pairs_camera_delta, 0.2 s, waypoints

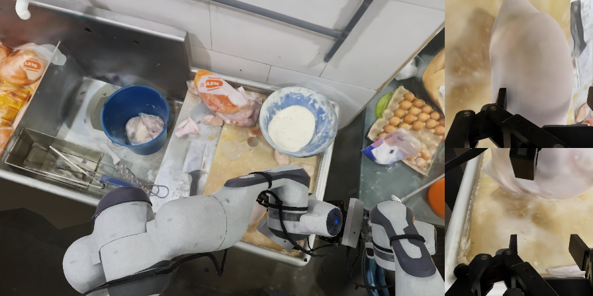R 300 232 1081, -74 -1 68, 28 -92 29, 60. L 121 181 1101, -44 1 90, -74 -57 -36, 88. Camera 1518, 0 -30 -95

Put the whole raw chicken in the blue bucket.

R: position x=+0 y=+0 z=+0 grip=+1 | L: position x=+1 y=+0 z=-2 rotation rx=+0.1 ry=+0.3 rz=+0.1 grip=-1
